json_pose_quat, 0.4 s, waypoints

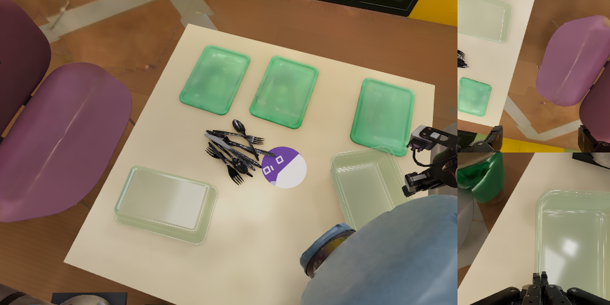R 286 -418 91, -3 17 -98, -15 97 18, 3. L 375 359 431, 50 0 -87, 1 100 0, 87. Camera 67 -5 769, 42 -1 -91, -1 -100 0
{"right": {"position": [0.286, -0.418, 0.091], "rotation": [0.006, 0.077, -0.993, -0.088], "gripper": 0.003}, "left": {"position": [0.375, 0.359, 0.431], "rotation": [0.257, 0.006, 0.966, -0.001], "gripper": 0.087}}

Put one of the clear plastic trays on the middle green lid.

{"right": {"position": [0.264, -0.383, 0.126], "rotation": [0.005, -0.119, -0.992, 0.050], "gripper": 0.000}}
